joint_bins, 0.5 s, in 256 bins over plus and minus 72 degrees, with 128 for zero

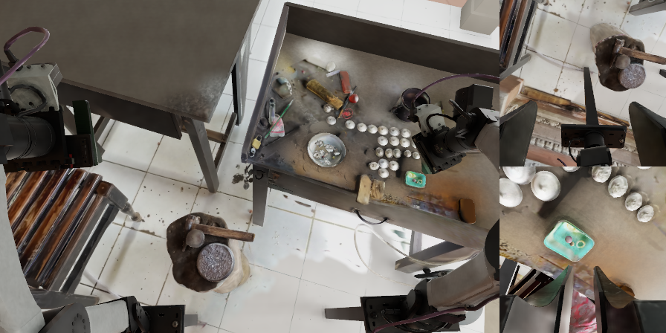R joints -15 103 74 -47 -4 -38, 337 -411 76, 25 1 -97, 39 -92 9, 19. L joints 12 85 111 -87 6 9, 274 356 324, 49 0 -87, 3 -100 1, 87. Camera 17 58 839, 40 -2 -91, -4 -100 0

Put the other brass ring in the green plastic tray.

162 143 148 120 128 119 39 128 128 128 128 128 128 255
